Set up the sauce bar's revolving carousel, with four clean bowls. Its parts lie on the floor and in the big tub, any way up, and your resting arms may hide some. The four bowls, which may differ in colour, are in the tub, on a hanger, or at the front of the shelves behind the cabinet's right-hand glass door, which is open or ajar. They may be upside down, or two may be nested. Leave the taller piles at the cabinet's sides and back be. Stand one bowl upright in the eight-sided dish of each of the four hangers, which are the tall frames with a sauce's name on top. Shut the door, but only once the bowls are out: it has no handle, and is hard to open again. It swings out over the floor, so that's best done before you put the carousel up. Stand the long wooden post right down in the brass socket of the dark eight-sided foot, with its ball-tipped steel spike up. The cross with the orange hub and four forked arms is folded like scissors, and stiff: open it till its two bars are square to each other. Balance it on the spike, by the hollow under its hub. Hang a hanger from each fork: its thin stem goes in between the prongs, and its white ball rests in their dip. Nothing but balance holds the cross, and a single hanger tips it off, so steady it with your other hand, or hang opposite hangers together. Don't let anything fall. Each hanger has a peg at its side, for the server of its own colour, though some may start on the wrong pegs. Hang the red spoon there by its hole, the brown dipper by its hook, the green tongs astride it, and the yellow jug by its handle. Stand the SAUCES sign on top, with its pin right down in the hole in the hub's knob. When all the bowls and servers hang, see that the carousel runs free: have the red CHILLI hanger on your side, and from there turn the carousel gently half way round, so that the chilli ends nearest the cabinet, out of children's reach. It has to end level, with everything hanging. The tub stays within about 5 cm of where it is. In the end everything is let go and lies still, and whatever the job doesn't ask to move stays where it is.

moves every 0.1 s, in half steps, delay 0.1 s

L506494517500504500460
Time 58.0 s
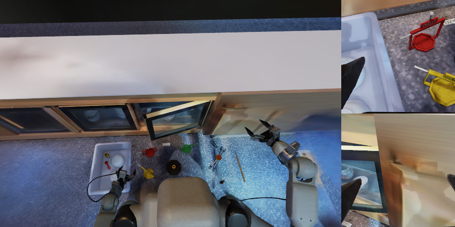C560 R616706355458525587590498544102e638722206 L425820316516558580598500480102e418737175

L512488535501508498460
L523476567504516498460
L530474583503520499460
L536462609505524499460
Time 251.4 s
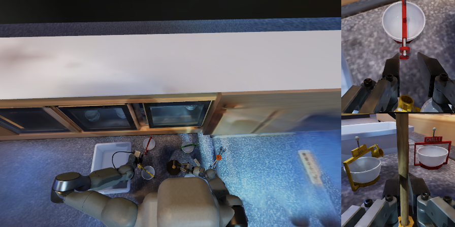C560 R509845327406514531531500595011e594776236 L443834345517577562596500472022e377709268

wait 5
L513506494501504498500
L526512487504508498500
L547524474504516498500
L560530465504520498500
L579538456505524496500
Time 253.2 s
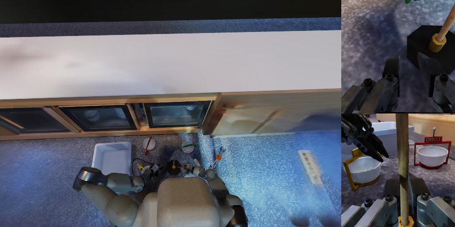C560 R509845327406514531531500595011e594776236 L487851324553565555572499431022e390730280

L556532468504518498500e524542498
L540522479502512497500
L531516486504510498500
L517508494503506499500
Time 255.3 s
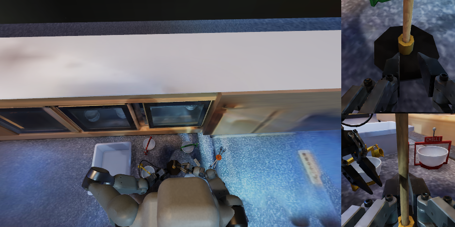C560 R509845327406515531531500595011e594776235 L499857318562561549562500421022e396739281

R501496503
R501496503
R501496503
R501496503
R501496503
R499496502
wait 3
R499502502
R499504502
R499506502
R499506502
R499508502
R499508502
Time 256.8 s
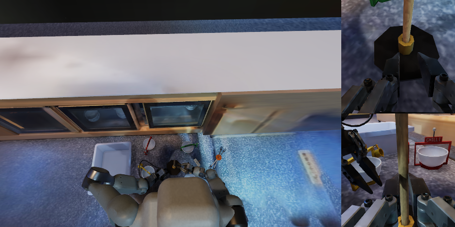C560 R509845327406514531531499595011e594776236 L499857318562561549562500421022e396739281

R500500500
R500500500
hold
hold
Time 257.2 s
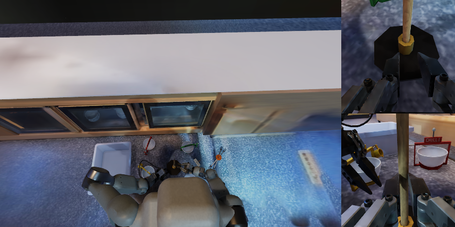C560 R509845327406514531532499595011e594776236 L499857318562561549562500421022e396739281

hold
hold
R498500499
hold
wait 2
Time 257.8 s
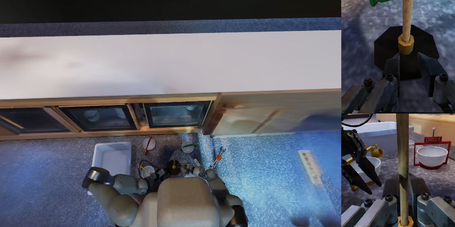C560 R509845327406515531532499595011e594776236 L499857318562561549562500421022e396739281

hold
R497500498
R497500498
R497500498
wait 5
R498502499
R498504499
R498506499
R500508500
R502508501
R503510499
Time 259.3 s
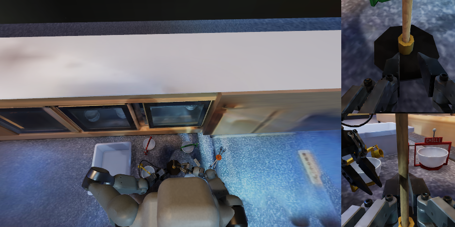C560 R508845327406514531531499595011e593777236 L499857318562561549562500421022e396739281

R504514500
R504520500
R505524499
R506530497
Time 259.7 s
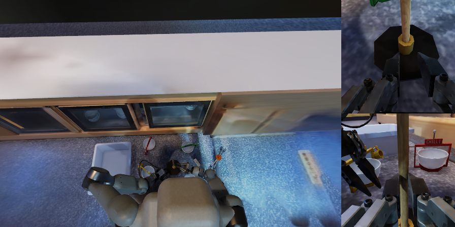C560 R507845327406512531531498595011e593777237 L499857318562561549562500421022e396739281

R500500500500500500490
R500500500
hold
hold
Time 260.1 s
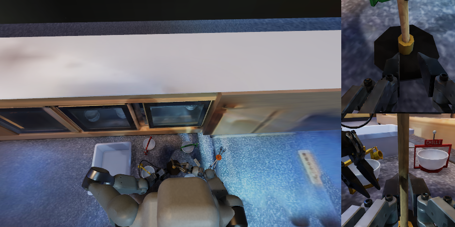C560 R507845328406512531531498595011e592777237 L499857318562561549562500421022e396739281

hold
R503500499
R503498499
R504498500
R506498501
R505500503
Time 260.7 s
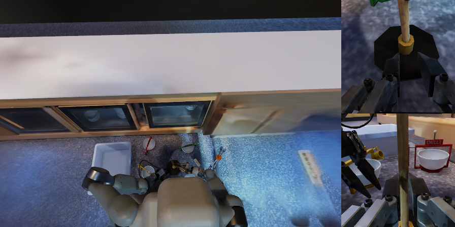C560 R507845327406512531531498595011e592777237 L499857318562561549562500421022e396739281

R505500503
R505500503
R505500503
R505500503
R505500503
R505500503
R503500502
R503500502
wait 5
R499502502
hold
R499504502
R499504502
R497504501
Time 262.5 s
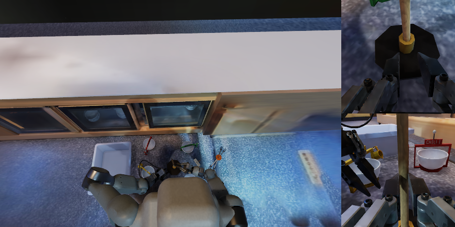C560 R508845328406512531531498595011e592777237 L499857318562561549562500421022e396739281

R497506501
R499506502
R500500500
hold
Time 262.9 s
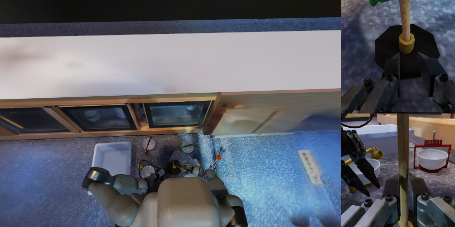C560 R508845328406512531531498595011e592777238 L499857318562561549562500421022e396739281

hold
hold
hold
R498496499
R496490500
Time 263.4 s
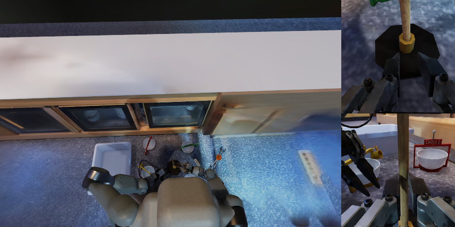C560 R508845328406512531531498595011e593777237 L499857318562561549562500421022e396739281

R497482498
R497476498
R494472499
R494468499
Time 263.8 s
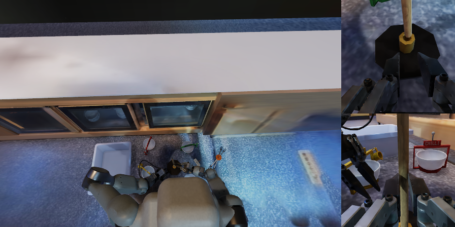C560 R508843328406513532532498595011e594776235 L499857318562562549562500421022e396739281

R494470499
R494474499
R492484498
R494492499
